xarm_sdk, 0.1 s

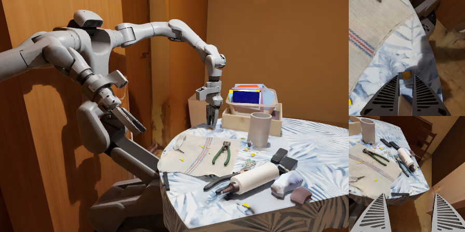R 369 -271 191, 76 0 -65, 30 -89 34, 119. L 511 272 30, 0 1 -100, -70 71 1, 35. Camera 729 -915 510, -32 88 -34, 94 34 0
right.set_servo_cartesian([369.0, -270.6, 190.7, 152.3, -42.3, 38.1])
right.set_gripper_position(841)
left.set_servo_cartesian([510.7, 272.0, 30.0, 179.7, 0.5, -135.6])
left.set_gripper_position(250)

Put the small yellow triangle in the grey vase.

left.set_servo_cartesian([509.0, 270.3, 30.0, 179.7, 0.2, -135.5])
left.set_gripper_position(249)
